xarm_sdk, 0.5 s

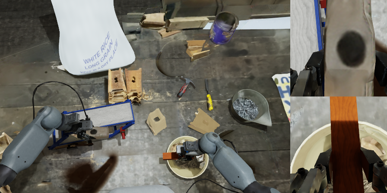R 338 -218 118, 1 38 -92, 100 -3 0, 36. L 445 232 276, 1 -48 -88, -100 -4 1, 52. Camera 68 -4 1494, 43 -3 -90, -5 -100 1
right.set_servo_cartesian([337.7, -217.6, 117.9, 180.0, -22.4, 88.3])
right.set_gripper_position(302)
left.set_servo_cartesian([445.0, 231.5, 276.3, 179.4, -28.9, -87.7])
left.set_gripper_position(438)

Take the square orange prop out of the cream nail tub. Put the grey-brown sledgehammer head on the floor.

right.set_servo_cartesian([326.8, -75.3, 101.8, 180.0, -26.0, 90.9])
right.set_gripper_position(163)
left.set_servo_cartesian([341.6, 267.4, 232.3, 179.9, -29.9, -95.6])
left.set_gripper_position(271)
